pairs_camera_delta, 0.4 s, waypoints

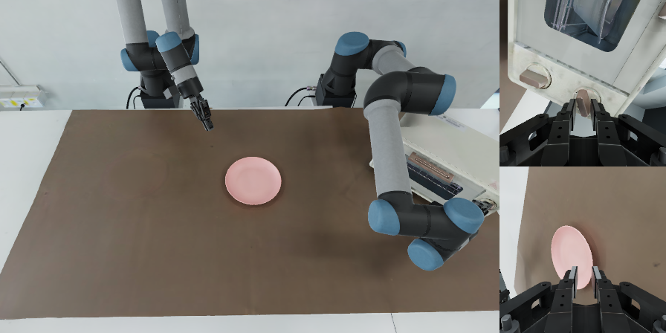R -141 -141 976, 40 88 27, -43 -8 90, 18. L 670 124 825, 85 -33 42, -6 -84 -54, 19. Camera 890, 2 -56 -83

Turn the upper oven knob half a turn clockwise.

R: position x=+0 y=-1 z=+0 rotation rx=-0.1 ry=-0.2 rz=-0.1 grip=-1 | L: position x=+1 y=+0 z=+1 rotation rx=+39.1 ry=-15.0 rz=+19.0 grip=-1
